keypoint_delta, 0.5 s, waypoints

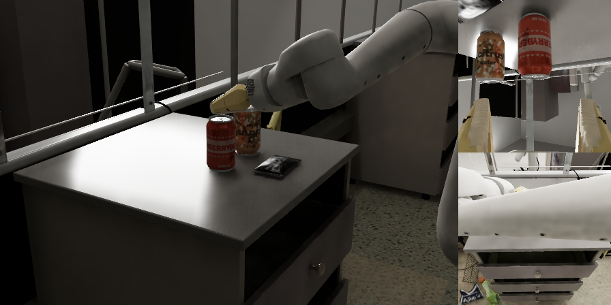R 25 286 1079, -46 46 76, -86 -2 -51, 106. Camera 448, 0 34 94, 100 0 0

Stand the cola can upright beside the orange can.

R500499500504500502497499498
